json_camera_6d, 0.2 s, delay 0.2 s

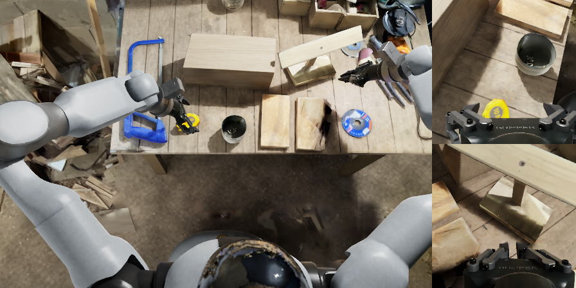R 437 -232 1203, -43 -6 90, 60 -77 24, 13. L -72 -87 1149, 43 16 89, 33 89 -32, 101. Camera 1169, 0 -30 -95
{"right": {"position": [0.437, -0.232, 1.203], "rotation": [-0.675, -0.640, -0.366, 0.597, -0.766, 0.238], "gripper": 0.013}, "left": {"position": [-0.072, -0.087, 1.149], "rotation": [0.838, -0.432, -0.333, 0.331, 0.888, -0.320], "gripper": 0.101}}

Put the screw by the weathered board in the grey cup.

{"right": {"position": [0.395, -0.218, 1.230], "rotation": [-0.868, -0.319, -0.380, 0.251, -0.943, 0.219], "gripper": 0.014}, "left": {"position": [-0.072, -0.087, 1.149], "rotation": [0.838, -0.433, -0.332, 0.331, 0.887, -0.320], "gripper": 0.102}}
